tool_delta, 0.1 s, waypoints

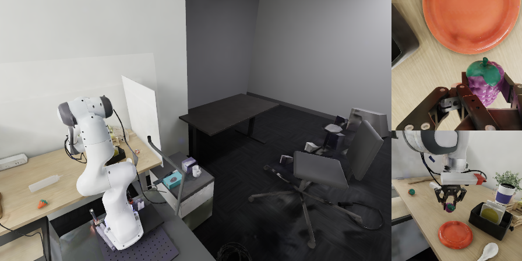R -713 881 1036, 0 100 -1, 26 -1 -96, 44. Camera 958, 0 48 88, 100 0 0

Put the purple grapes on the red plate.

R546511499501500506461
